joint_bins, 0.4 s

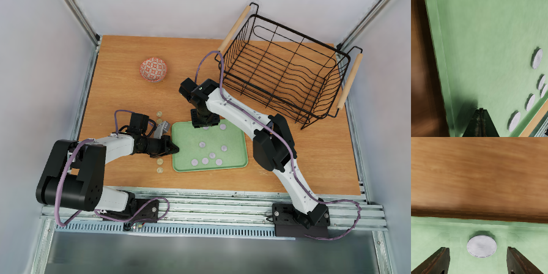R joints 47 144 126 -73 0 37, 328 48 25, -1 -1 -100, 17 -99 1, 44. L joints -7 93 29 -12 46 -18, 224 157 14, 8 -73 -68, 7 -68 73, 0. Camera 16 48 823, 31 0 -95, 3 -100 1

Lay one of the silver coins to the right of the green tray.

128 128 127 130 128 128 124 129 128 129 125 128 129 0
